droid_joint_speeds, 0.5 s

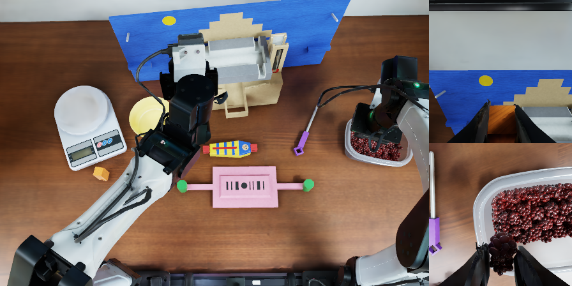R joints -9 98 74 -58 2 11, 341 -307 111, 15 -6 -99, -32 -95 1, 19. L joints -33 84 61 11 -38 -6, 432 96 314, 98 11 -17, 11 -99 0, 22. Camera 29 38 895, 35 1 -94, -1 -100 -1

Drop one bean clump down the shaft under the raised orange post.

[0.00, 0.00, -0.01, 0.01, 0.00, 0.00, 0.87, 0.00, 0.00, 0.00, 0.00, 0.00, 0.00, 1.00]
